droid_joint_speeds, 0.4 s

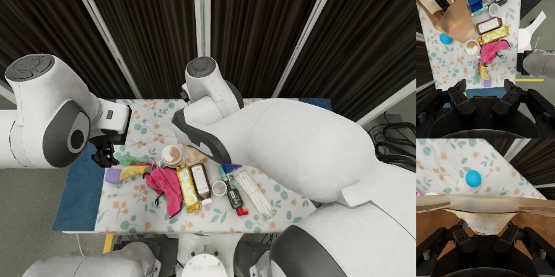R joints 27 9 2 -128 -6 139 -51, 490 5 178, 6 -4 -100, 63 -77 7, 78. L joints 1 -40 0 -152 0 111 46, 329 256 320, -2 -1 -100, -100 -1 2, 85. Camera 121 -23 901, 39 4 -92, 5 -100 -2

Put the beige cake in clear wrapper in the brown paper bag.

[0.00, 0.17, -0.02, -0.01, -0.06, 0.19, 0.06, 0.08, 0.00, 0.00, 0.00, 0.00, 0.00, 0.00, 0.00, 0.00]
